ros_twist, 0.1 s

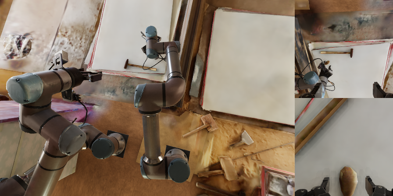R 769 112 49, 0 0 -100, 75 67 0, 66. L 374 283 564, 52 -1 -86, 0 100 -1, 88. Camera 213 -87 1136, 16 15 -98, 23 -97 -11

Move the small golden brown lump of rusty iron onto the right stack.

right_twist: {linear: {x: 0.001, y: -0.001, z: -0.008}, angular: {x: 0.00, y: 0.00, z: 0.00}}
right_gripper: {position: 0.066}
left_twist: {linear: {x: 0.000, y: 0.000, z: 0.000}, angular: {x: 0.00, y: 0.00, z: 0.00}}
left_gripper: {position: 0.088}
